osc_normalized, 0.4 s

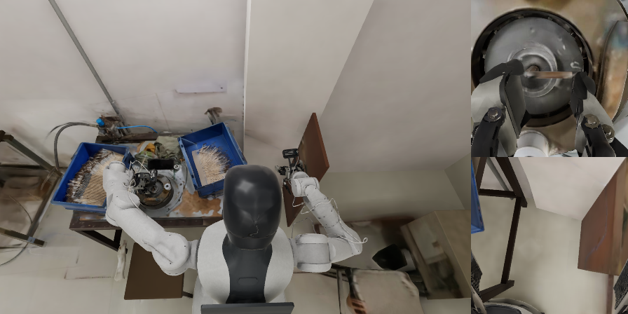R 459 -249 290, 79 10 -60, 12 -99 0, 120. L 426 498 97, 3 -45 -89, -100 -4 -1, 36. Camera -163 40 1395, 52 -2 -85, -3 -100 1

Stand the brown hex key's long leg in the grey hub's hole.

[0.000, 0.000, 0.000, 0.000, 0.000, 0.000, -1.00, -0.003, -0.004, 0.001, 0.007, 0.015, 0.000, 0.16]
